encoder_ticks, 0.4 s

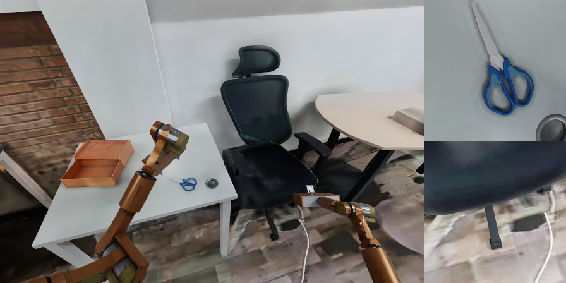R joints 116 -89 -69 -79 11 52 -8, 694 -418 -73, 67 1 -74, 3 -100 1, 84. L joints 28 115 -83 -82 24 114 -76, 679 200 160, 38 12 -92, 73 -65 22, 84. Base. Camera 163 -1 714, 77 3 -64, 2 -100 -2
3367,1035,1258,1149,2171,2634,1951,84,2364,3357,1102,1119,2316,3344,1187,84,0,0,2048

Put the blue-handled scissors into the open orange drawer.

3367,1035,1258,1149,2171,2634,1951,84,2364,3357,1102,1119,2316,3344,1187,83,19,0,2025
